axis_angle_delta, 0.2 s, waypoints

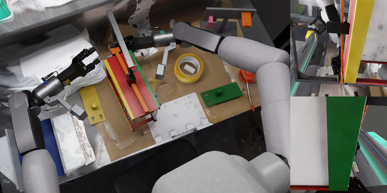R 562 -43 182, 32 95 5, 4 -7 100, 21. L 556 34 199, 22 -97 -8, -16 4 -99, 57. Camera 135 75 1077, 24 -13 -96, -49 -87 0

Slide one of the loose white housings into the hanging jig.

right position: -0.1 0.1 0.0; rotation: 0.61 -0.74 0.27 0.3; gripper: 0.0
left position: 0.1 -1.6 -0.5; rotation: 0.19 -0.82 -0.53 4.6; gripper: 5.8
